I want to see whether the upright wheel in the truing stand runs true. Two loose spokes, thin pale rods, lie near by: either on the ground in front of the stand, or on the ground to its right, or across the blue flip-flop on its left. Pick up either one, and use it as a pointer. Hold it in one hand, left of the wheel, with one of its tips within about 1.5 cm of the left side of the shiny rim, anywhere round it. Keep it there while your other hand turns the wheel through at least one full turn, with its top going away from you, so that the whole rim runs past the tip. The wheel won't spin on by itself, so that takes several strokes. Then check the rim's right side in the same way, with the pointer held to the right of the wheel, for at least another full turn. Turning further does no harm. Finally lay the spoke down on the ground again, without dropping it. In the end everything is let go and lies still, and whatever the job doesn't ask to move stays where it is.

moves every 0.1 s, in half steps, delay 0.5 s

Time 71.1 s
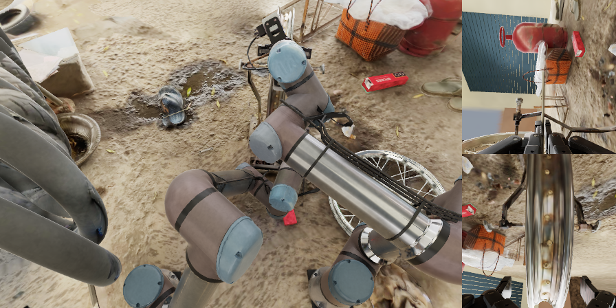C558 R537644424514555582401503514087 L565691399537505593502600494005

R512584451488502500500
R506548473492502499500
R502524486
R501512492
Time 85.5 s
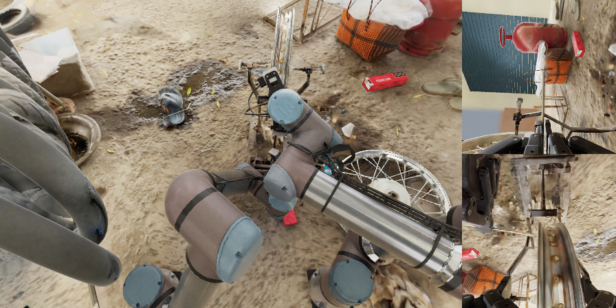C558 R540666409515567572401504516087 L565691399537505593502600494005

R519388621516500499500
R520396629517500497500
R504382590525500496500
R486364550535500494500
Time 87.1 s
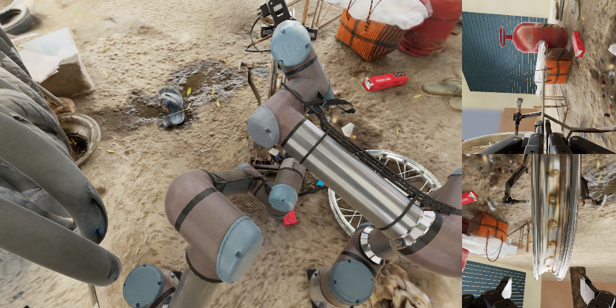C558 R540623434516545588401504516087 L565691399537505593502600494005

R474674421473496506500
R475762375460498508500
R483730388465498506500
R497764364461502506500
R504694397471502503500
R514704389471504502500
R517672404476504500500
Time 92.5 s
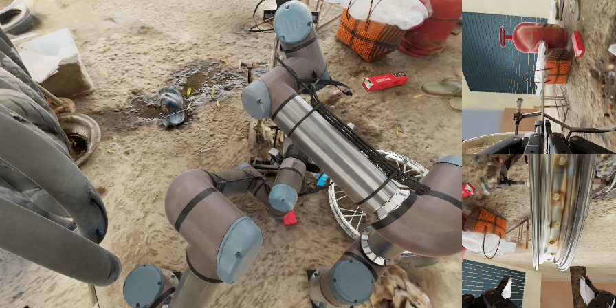C558 R542620447516546587401504516087 L565690399537505593502600494005

R696456442500530500500
R801438392500546500500
R737454408500536500500
R735458398500536500500
R664472423500526500500
R608482446500518500500
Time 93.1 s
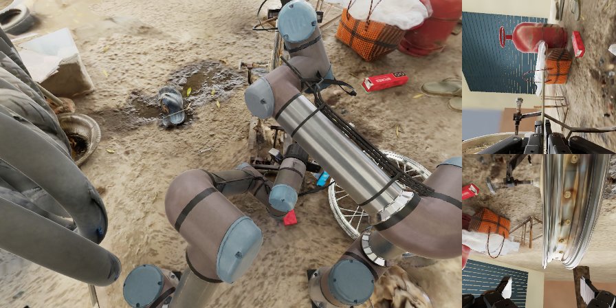C558 R554617444521546586403504522087 L565690399537505593502600494005

R562490467500510500500
R531496483
R516498490
R509500495
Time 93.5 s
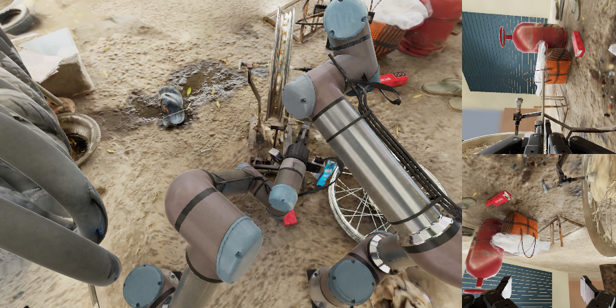C558 R583611433535546582407504537087 L565690399537505593502600494005

R505500497
R504500499
hold
hold
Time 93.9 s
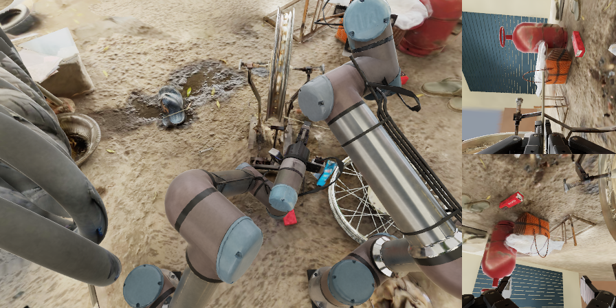C558 R590610430538546580409504541087 L565690399537505593502600494005

hold
hold
hold
L502500498498500500495
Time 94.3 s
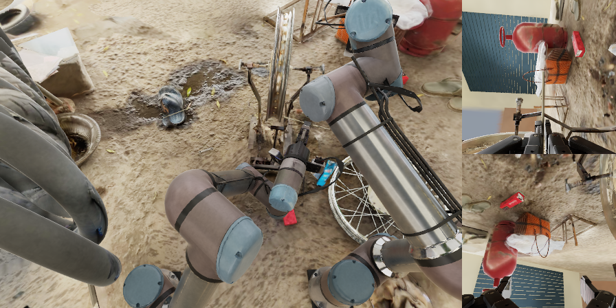C558 R591610429538546580409504541087 L565691399537505593502600494005

L506498489490502500495
L510496473479502503495
L512494453469504503495
L509496433459504506495
L502498413450504506495
L493504402448502508495
L484508396448500510495
L479512402454500509495
L478512420464500508495
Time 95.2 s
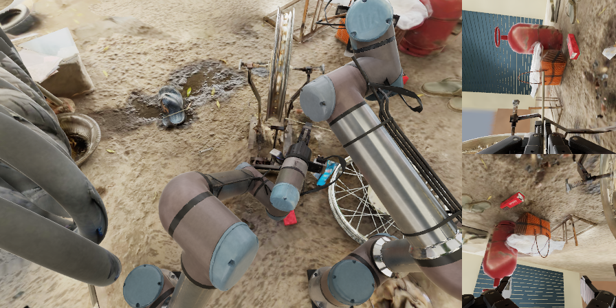C558 R591610429538546580409504541087 L566690396538514591501599485005

L484508445477500506495
L489506466485500504495
L495504481494500501495
L498502489
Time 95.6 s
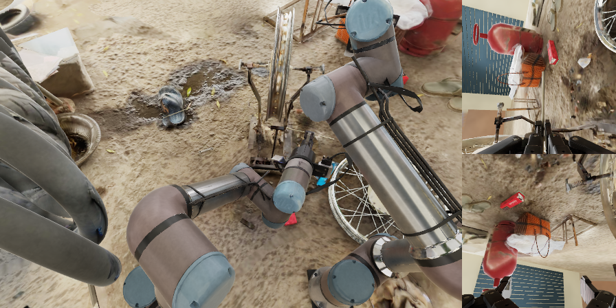C558 R591610429538546580409504541087 L566690384538534586497593464005

L499500494
hold
hold
hold
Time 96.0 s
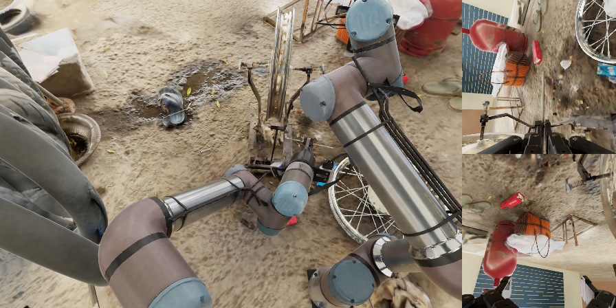C558 R591610429538546580409504541087 L564691378537543582495589455005

L500510502497500504495
L502536511491502509495
L501578520479502519495
L499628532467504529495
L490676539453506539495
L478718539440508547495
L461748530427508551495
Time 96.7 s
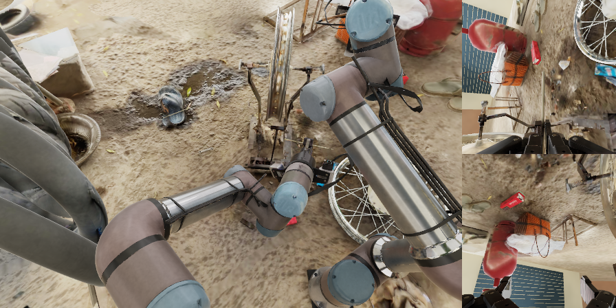C558 R591610429538546580409504541087 L564692377537544582495589455005

L441764515417508552495
L448706506435504540495
L435702490429504537495
L427694474428502535495
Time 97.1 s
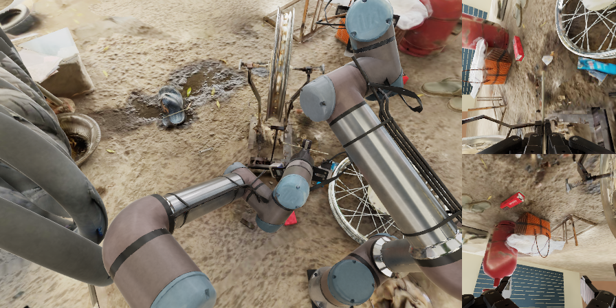C558 R591610429538546580409504541087 L563708381532560574483580443005

L416694458422500534495
L411682447418498531495
L414658440423496526495
L426626444434496520495
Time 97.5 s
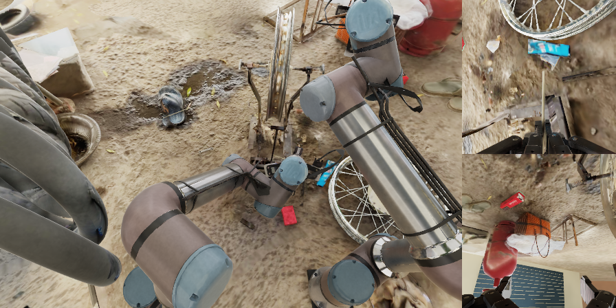C558 R591610429538546580409504541087 L557736383519584551467554423005

L444588455451496514495
L465556468468496509495
L479532482481498505495
L489516490489498502495
